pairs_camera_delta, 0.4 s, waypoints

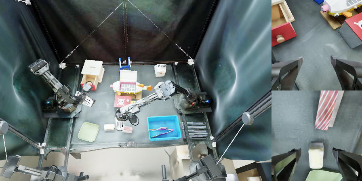R -133 248 1345, -21 53 82, 4 85 -53, 57. L -327 64 1383, 36 -2 93, 83 47 -31, 57. Camera 1340, 1 -53 -85

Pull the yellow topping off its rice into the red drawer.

R: position x=+0 y=+0 z=+0 rotation rx=+0.0 ry=+0.0 rz=+0.1 grip=+1 | L: position x=+48 y=+76 z=-54 rotation rx=+2.1 ry=+16.6 rz=+20.3 grip=+1
